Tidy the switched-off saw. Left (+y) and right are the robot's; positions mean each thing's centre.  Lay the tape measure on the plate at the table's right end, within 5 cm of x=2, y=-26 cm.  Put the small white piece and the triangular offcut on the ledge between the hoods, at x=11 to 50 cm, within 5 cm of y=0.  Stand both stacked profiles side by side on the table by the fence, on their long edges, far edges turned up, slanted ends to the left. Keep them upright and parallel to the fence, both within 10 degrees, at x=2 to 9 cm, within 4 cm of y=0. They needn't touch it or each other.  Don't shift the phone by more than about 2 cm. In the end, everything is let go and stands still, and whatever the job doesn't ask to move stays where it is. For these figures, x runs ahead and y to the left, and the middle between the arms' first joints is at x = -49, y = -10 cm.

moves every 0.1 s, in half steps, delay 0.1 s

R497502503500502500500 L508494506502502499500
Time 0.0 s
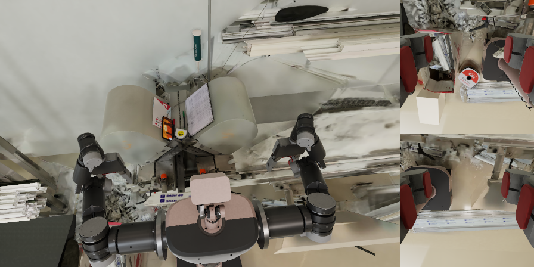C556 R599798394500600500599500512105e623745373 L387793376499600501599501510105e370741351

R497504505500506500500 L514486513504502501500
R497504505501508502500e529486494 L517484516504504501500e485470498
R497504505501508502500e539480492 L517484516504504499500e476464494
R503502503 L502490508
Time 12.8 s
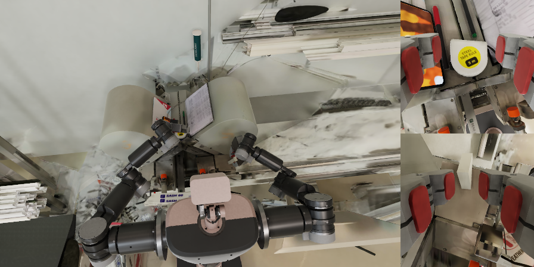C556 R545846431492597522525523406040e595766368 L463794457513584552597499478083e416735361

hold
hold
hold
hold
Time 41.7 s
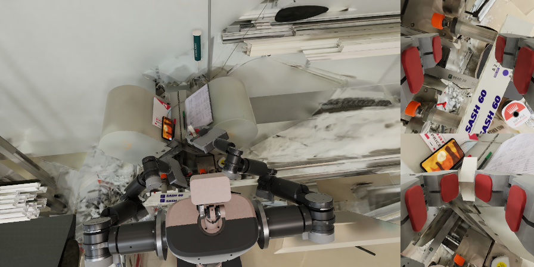C556 R484778440456562565583500556016e571757366 L479819386538591516534502406086e411772345

R483514513 L484506488499508502500
R481514513502500501500 L484506488499506502500
R483514515 L484506488499506504500
R483516515 L484506488499508504500
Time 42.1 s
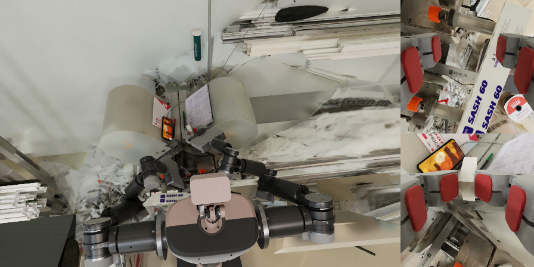C556 R480780443455560566583500556016e571758365 L477820383537592514529502404084e411773345

R483516515502500501500e493512489 L485506490499508502500
R485512512e493514488 L487504491501506502500
R484514510 L485506490501506502500e504508493
R483514513501498502500 L484506488499508502500e506506492
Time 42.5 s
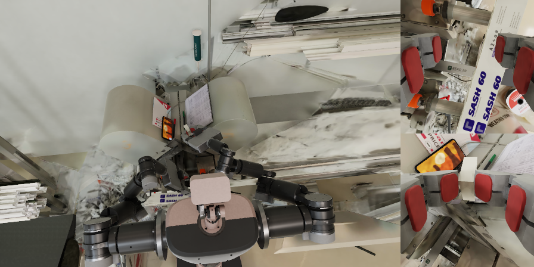C556 R476783446455559567583500556016e570760364 L474821381535593511524503403084e410773345

R483516515 L486506487499506502500
R483516515502500501500 L486506487499506502500
R483516515 L484506488499508504500
R485518514 L485506490499508504500
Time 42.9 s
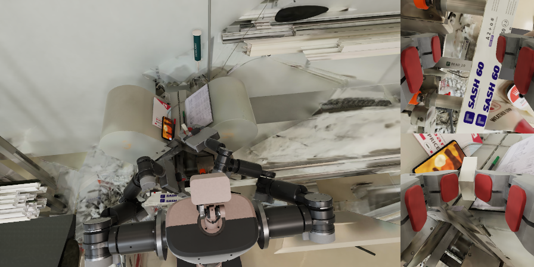C556 R473787449453557567582500557016e569760363 L470823378534594509519502402085e410774344

R485514514502500501500 L484506488499508502500
R487512512e491508488 L487506489
R489516511e489506489 L487506489501506502500e504506493
R489520513 L484506488499508504500e507504494
